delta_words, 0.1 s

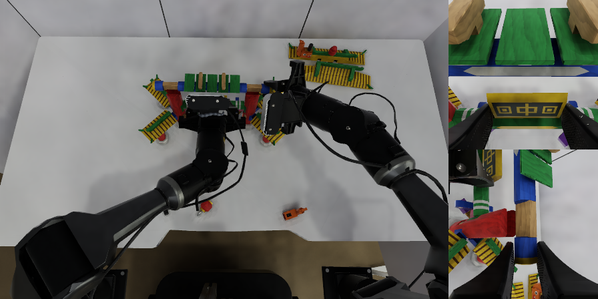R 99 553 304, -50 60 62, 2 -71 70, 20. L -23 617 300, 1 52 86, 100 1 -1, 63. Camera 750, 0 96 29, 100 0 0

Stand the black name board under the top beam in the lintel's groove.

R left 1 down 5 away 2 tipnear 1 ccw 1 close 20 L close 41
